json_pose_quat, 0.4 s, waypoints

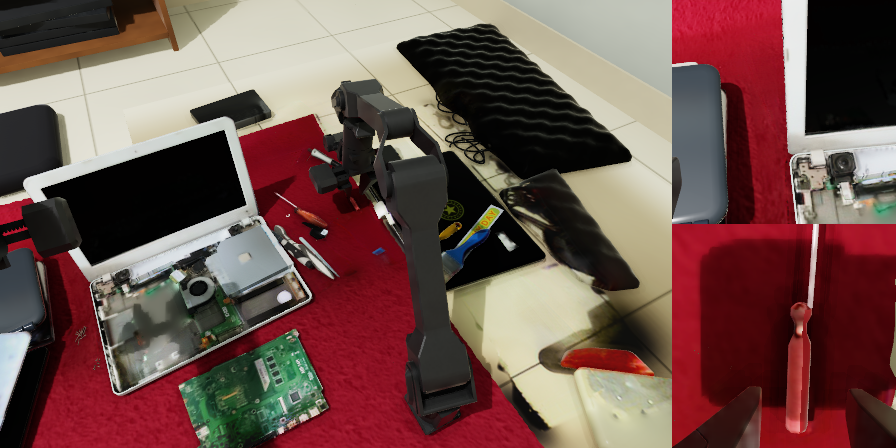R 441 -327 38, 3 0 -100, -6 -100 0, 27. L 354 219 284, 76 -2 -65, -4 -100 -1, 86. Camera -127 -5 707, 58 -28 -77, -44 -90 0
{"right": {"position": [0.441, -0.327, 0.038], "rotation": [0.001, 0.999, -0.028, 0.017], "gripper": 0.027}, "left": {"position": [0.354, 0.219, 0.284], "rotation": [0.003, 0.909, -0.020, 0.416], "gripper": 0.086}}

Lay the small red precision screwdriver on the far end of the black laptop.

{"right": {"position": [0.442, -0.327, 0.012], "rotation": [0.000, 1.000, -0.026, 0.016], "gripper": 0.029}}
